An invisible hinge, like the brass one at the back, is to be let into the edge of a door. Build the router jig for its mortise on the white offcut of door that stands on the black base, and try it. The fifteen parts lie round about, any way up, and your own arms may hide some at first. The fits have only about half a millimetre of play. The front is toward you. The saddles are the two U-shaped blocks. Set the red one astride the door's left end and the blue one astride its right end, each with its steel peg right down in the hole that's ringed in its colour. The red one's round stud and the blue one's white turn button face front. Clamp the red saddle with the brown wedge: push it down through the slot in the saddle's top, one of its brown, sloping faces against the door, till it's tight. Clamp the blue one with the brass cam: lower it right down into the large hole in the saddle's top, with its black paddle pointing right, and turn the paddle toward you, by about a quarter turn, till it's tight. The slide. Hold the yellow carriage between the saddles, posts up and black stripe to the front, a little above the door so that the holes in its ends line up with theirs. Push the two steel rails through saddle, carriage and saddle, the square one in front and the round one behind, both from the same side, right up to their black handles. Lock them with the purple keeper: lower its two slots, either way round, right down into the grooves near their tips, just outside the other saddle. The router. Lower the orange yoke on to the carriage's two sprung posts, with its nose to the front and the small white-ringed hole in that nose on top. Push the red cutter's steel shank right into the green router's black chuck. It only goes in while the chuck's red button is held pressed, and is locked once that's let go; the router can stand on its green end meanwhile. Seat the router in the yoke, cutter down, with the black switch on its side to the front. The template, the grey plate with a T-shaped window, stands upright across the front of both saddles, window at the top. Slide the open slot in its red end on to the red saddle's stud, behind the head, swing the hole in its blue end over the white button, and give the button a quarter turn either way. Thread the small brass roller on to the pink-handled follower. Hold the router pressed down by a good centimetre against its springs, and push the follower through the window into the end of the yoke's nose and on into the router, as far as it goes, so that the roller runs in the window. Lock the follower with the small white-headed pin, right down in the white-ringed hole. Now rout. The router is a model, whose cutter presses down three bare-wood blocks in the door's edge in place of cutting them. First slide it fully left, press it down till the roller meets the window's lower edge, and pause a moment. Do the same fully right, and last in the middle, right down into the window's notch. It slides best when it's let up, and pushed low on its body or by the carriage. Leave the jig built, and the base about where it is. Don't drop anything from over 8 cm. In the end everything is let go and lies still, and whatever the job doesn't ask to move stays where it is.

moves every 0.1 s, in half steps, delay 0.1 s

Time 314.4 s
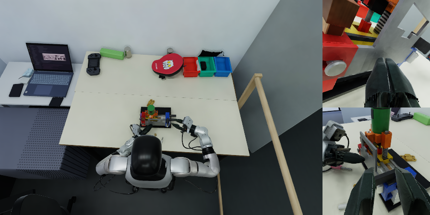C562 R525740356414521547548499588024e571731287 L494759359566500575565451442000e432749292

R544494492512544505500
R540498492512546507500
R532506493512546505500
R528512493510546504500
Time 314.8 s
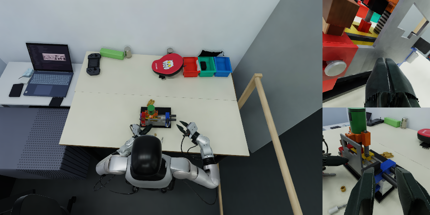C562 R533740355430513570571498571024e569732274 L494759359566500575565451442000e432749292

R518518493510544504500
R510522494508544504500
R496528496508542504500
R488534497506542504500
